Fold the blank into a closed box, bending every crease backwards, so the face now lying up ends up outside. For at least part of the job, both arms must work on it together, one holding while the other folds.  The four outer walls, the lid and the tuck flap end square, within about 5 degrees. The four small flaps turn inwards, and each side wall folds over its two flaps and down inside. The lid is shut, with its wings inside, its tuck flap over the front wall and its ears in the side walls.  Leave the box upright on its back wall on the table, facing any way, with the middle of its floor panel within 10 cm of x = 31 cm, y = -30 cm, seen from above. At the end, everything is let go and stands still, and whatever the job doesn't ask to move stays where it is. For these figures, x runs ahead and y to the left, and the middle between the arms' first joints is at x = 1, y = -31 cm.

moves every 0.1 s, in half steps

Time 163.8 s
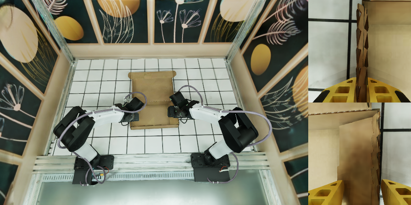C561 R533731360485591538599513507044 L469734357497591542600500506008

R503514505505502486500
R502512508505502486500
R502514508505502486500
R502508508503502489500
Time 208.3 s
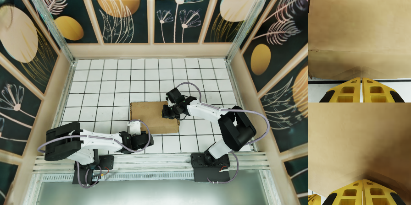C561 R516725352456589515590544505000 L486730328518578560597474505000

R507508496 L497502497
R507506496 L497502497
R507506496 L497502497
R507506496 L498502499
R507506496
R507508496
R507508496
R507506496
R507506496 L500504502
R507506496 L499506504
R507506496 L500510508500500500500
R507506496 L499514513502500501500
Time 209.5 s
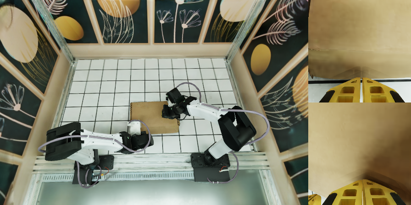C561 R516725352456589515590544505000 L485731328517578560597476504000

R507506496 L499518519506500500500
R507506496 L502516524510498498500
R507508496 L502512524512498497500
R507506496 L496512524512498499500
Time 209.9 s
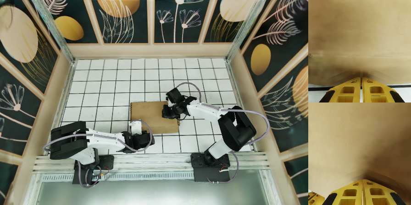C561 R516725352456589515590544505000 L487733330517577561597476504000

R507506496 L492512525514498498500
R507506496 L489512523512498499500
R507506496 L489510521513498501500
R507506496 L489506521510498499500
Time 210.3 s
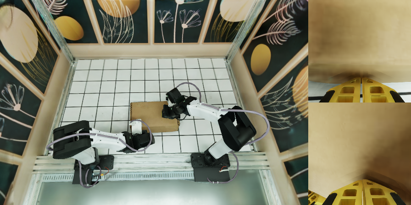C561 R516725352456589515590544505000 L487734332516575564597475504000

R507506496 L490506517508498500500
R507506496 L487506514508498500500
R507506496 L488506509506498500500
R507506496 L488506509506498500500
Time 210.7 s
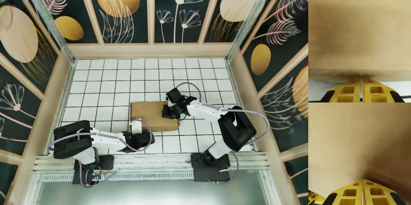C561 R516725352456589515590544505000 L487734333517574565597475504000

R507506496 L487506507
R507506496 L487506507
R507508496 L489506507
R507506496 L493504506
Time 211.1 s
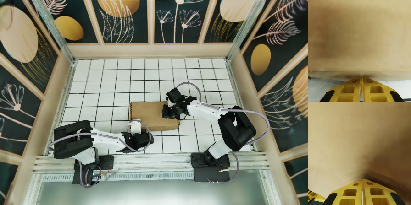C561 R516725352456589515590544505000 L485735334516573567597475504000

R507506496 L499500504
R507506496
R507506496
R507506496
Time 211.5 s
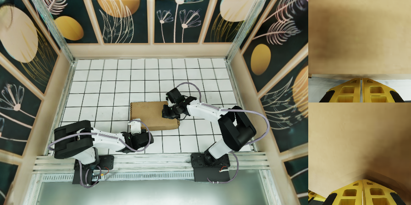C561 R516725352456589515590544505000 L485735334516572567597475504000

R507506496
R507506496 L499500502
R507506496 L499500504
R507506496 L500500506
R507506496 L501502506
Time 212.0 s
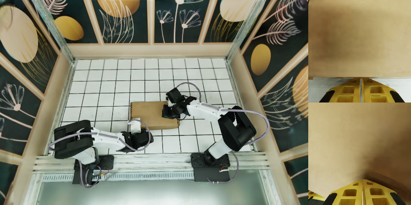C561 R516725353457589516590543505000 L485734335515572567597475504000

R507508494
R506508492
R504506493
R504506493
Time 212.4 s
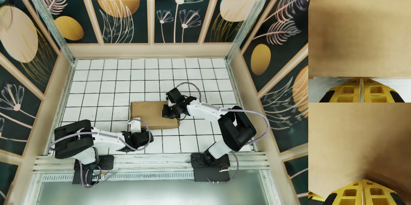C561 R517725353457589517590543505000 L485735336515572568597475504000

R502506493
R502506493
R502506493
R502506493
R502504493
R502506493
R502506493
R502506493
R502506493
R504506491
R503506489 L500500500
R503506489
R503506487
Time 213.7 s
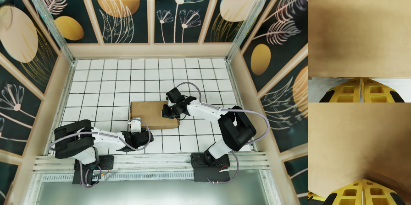C561 R517725353457589517590543505000 L485735336516572567597475504000

R504506484 L499500502
R504508484
R504508484
R505506486
R505506486
R507508486
R507508486
R505508486
R505508486
R504508484
R506508484
R506508484
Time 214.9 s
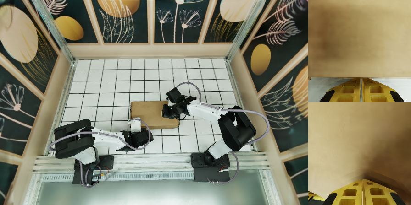C561 R517725353457589517590543504000 L485735336516573567597475504000

R504508484
R506508484
R506508484
R505492486 L500492484498500500500
R504478491 L501488465496502501500
R502464493 L499482449492502502500
R499452494 L501476438492502500500
R516452504505500511500 L473470459494498493500
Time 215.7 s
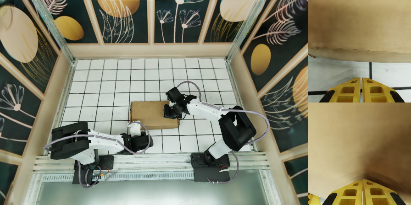C561 R520725352464592515593536501000 L485734329518575564597475502000

R536456513514502521500 L448468482497496486500
R553458520522504528500 L429470496496496485500
R557456521529502532500 L419482498495498487500
R546454527536496536500 L422488495493504489500
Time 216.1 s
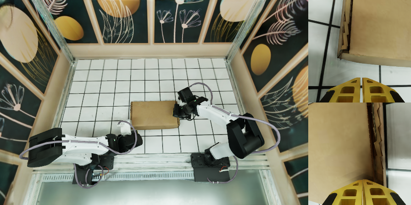C561 R535725354466591523593537492000 L475728330524571566593463506000

R539454529539494538500 L430490491493508489500
R535452530539490540500 L429490489492512492500
R539456529540490535500 L431494487490514492500
R537454530542488535500 L430498483490514494500
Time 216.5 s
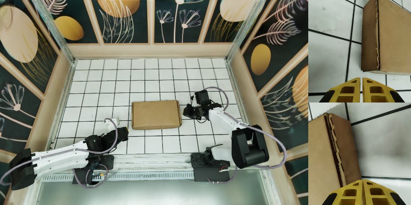C561 R549726357462586535589545487000 L462722333530566569587451508000

R501454529551476528500 L456516505497528505500
R469456531559464522500 L485528529506540515500
R451454527553462520500 L509532520504540517500
R450452529556462517500 L539506538517550508500
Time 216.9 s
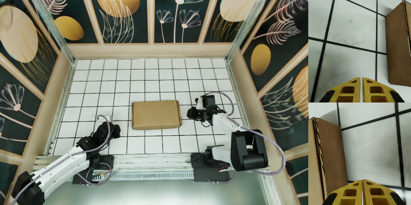C561 R553729358459581543588547496000 L453728337527569567591459505000

R451450533561462513500 L555482562531556498500
R454452528555466515500 L546476558529544493500
R454450528557464512500 L550468566537546491500
R453446535559464512500 L559454569543550489500
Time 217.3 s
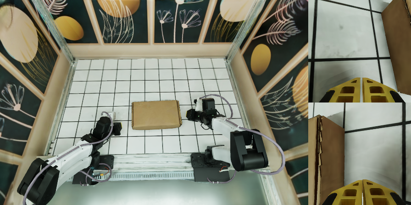C561 R553731359457575550589545509000 L453732345533568566593463490000

R452448531555464513500 L552450573542542487500
R453452526551464512500 L548454566541540490500
R453452525549466512500 L550440566542538487500
R454450520547468513500 L547440562542534487500
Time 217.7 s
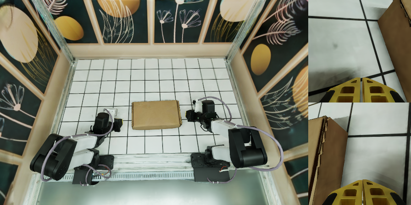C561 R552733361456570556589541519000 L454735351540564566591466478000

R455448520543468514500 L545442556536532489500
R455446520540470512500 L543440555534528489500
R455446518538470513500 L541440554532524488500
R458448513535472514500 L538446544528522489500
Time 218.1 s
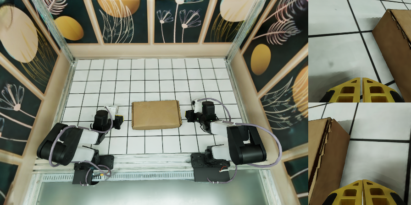C561 R552733362454566559589538525000 L455734356545559567589468469000

R456454513540468512500 L535452532522518490500
R456458513546466511500 L534454526520516489500
R456460513550464508500 L531456523518514489500
R457448517546468511500 L530460521516514490500
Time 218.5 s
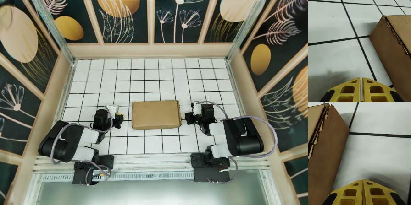C561 R551737361453564561588535532000 L456732358547556568588468465000

R458432523543470514500 L528462520514514490500
R459432519536474513500 L525468516510512491500
R460438512532476512500 L517480508507508494500
R461442510528476513500 L509492502
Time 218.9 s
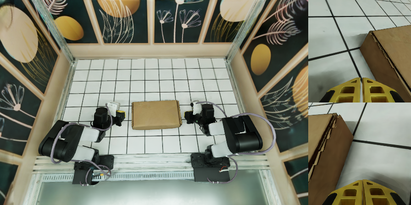C561 R550735363451560563587533536000 L459728360552550569585467459000

R465446507526476514500
R466450505524478512500
R472458503519482512500 L500504498
R478466502515486509500 L500504498
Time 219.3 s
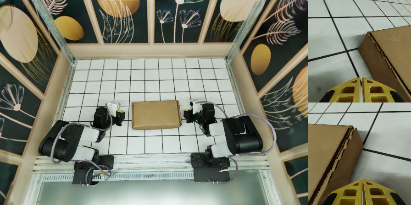C561 R547731364445553565584532544000 L460728360553550569585467458000

R484478500508490506500
R489490499503494503500
R496498499
hold
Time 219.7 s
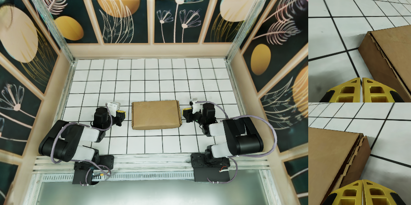C561 R546728364441549564581533549000 L460728360553550569585467458000

hold
hold
hold
R499508502 L511508501502498500500
R495514505502500500500 L524514504
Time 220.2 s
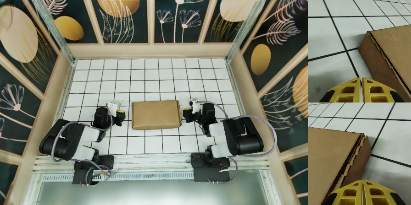C561 R545728364441549564581533549000 L461729360554550568584467458000

R494518508504500501500 L530516505504496501500
R496522507 L528506511508492500500
R498516507504502501500 L519496518512490497500
R500506506506504500500 L507490519510490498500
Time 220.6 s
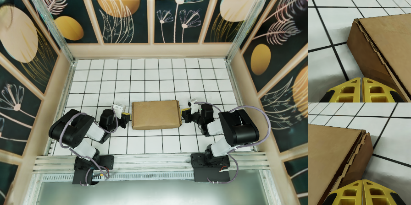C561 R544731365440548564580532551000 L466733359555551567584468456000

R497504505 L504486517509490496500
R494506501 L508484515507490496500
R494510501498506499500 L513490511505492497500
R498512500496510499500 L511492510501492498500
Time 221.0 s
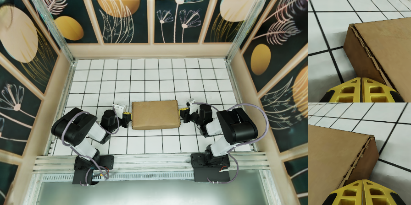C561 R541730365438545564578530555000 L468732360554549569584469456000

R499514502494512500500 L511492512501492498500
R496514501492510500500 L513492511501494498500
R498514500492508500500 L515492509
R498514499492506502500 L516492506
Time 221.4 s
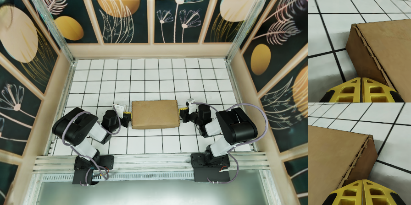C561 R541730366441546566580528552000 L467732361550549571587471459000

R497514497492504502500 L517492504
R497514497492504502500 L517492504
R497514495492504502500 L517492504500502494500
R497514495491502504500 L517492502500504494500
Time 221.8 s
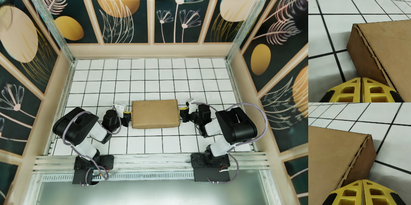C561 R542730366442546567582528551000 L467732361549549572587471461000

R494512493493500504500 L516492500501504496500
R494510491493498504500 L516492498501506496500
R494508491494498501500 L514492498501506496500
R493506489494496501500 L514492498501506496500
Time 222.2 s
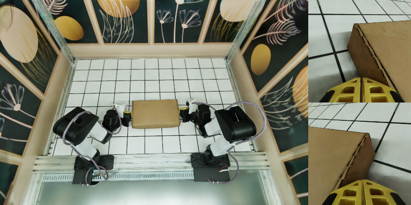C561 R542731367443546568582530549000 L467732362548549572588471461000

R493506489496496501500 L514492498501506496500
R494506491496496501500 L514492498501506496500
R494506491496496501500 L514492498501506496500
R493506489496496501500 L514492498501506496500
R493506489496496501500 L514492498501506496500
R494506491496496501500 L514492498501506496500
R496500491492496500500 L512486497497506495500
R496494491488496501500 L510480498493506496500
R494480491479496499500 L508466498484508496500
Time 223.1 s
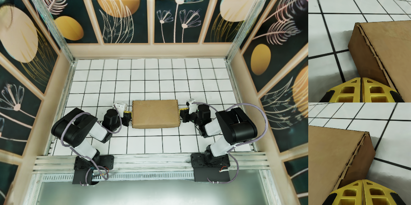C561 R542731365444549566583531547000 L467731362548551572588470462000

R493464496473496501500 L507452496478508493500
R488448501465496501500 L505448495467508492500
R487446497457494501500 L504458484455510493500
R488462486447494501500 L506478474443512494500
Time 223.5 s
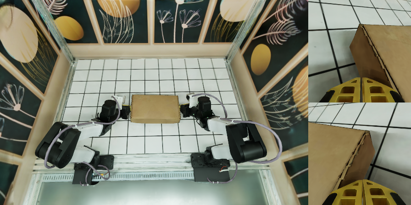C561 R542722369445557561584535542000 L466720367547556568588465468000

R490476476440494501500 L508490465434514492500
R488484470436492502500 L506498459432514491500
R486480469437492506500 L506498457432514491500
R484480471436492508500 L503502456432512491500
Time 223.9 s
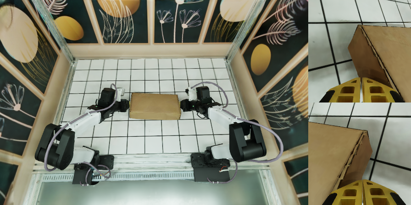C561 R542720369448573545586542530000 L466715368549570552587457477000

R484480469436494508500 L503508454430512491500
R482476470437494510500 L502510452427510490500
R482472470439494512500 L502506452429510489500
R482470470439494512500 L502504450429510489500
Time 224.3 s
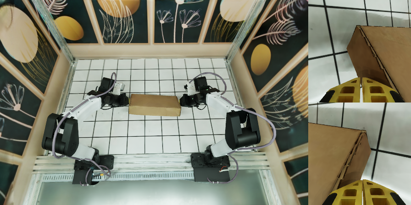C561 R541719370450584523587547516000 L466714369550581531586451489000

R482470470439496513500 L501502448429508489500
R479470468438496514500 L501504448429508489500
R479470468438498514500 L501504446429508487500
R481470466438500514500 L500502444429508487500
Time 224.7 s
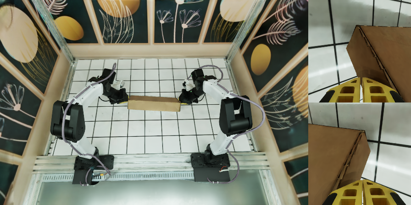C561 R540718370451587501587549503000 L465713371551586509586449503000

R480468464436500514500 L500500442429508487500
R480470464436502514500 L502500442426508486500
R481472466434502515500 L502500442426506486500
R482478463434504517500 L503504439426506486500
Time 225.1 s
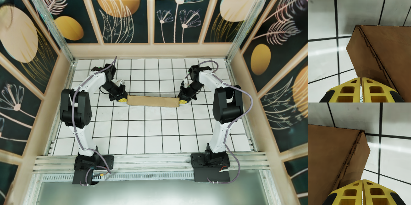C561 R539719371452585480588547490000 L463715372551585488586450515000

R482478463438504516500 L504504437428504485500
R484474463448504515500 L504498437436502485500
R483472465453504516500 L504496437440502484500
R482470470455504516500 L505492439440500484500
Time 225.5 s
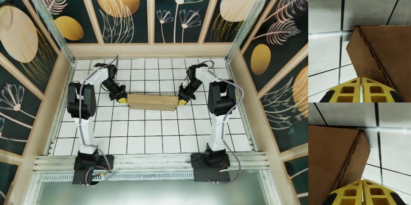C561 R538722369452580464588544480000 L463719372552581471585453523000

R483470473459504517500 L504490443447500485500
R485470475463506516500 L506488445449498486500
R487470472465506515500 L508482444451498486500
R487468474470506514500 L509478448457498486500
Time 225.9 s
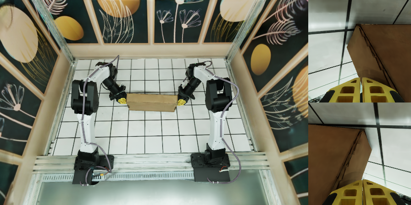C561 R538723369451575456587542475000 L462721371552577463585455527000

R488468476475504515500 L509478448462496487500
R490468476479504514500 L509476446465496486500
R488468478481504513500 L509474448468496488500
R489468480481504513500 L510476450468496488500
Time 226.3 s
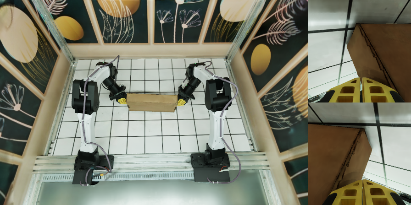C561 R537723369450574454587542474000 L462721371552576461585456527000

R489468480481504513500 L510476450468496488500
R489468482483504513500 L508478452470496489500
R491470482486504510500 L508482459473496490500
R492476484487504507500 L507488463476496494500
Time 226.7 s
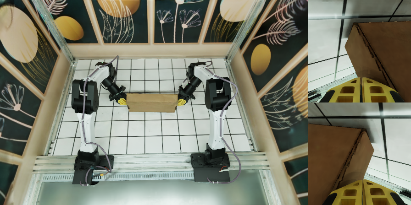C561 R537721368448570452585544472000 L463719368556571457583454531000

R492484485491504504500 L505492472481498497500
R491486490493502504500 L506494476485498498500
R492488492495502503500 L505494478487498499500
R493488489494502501500 L505492480487498499500
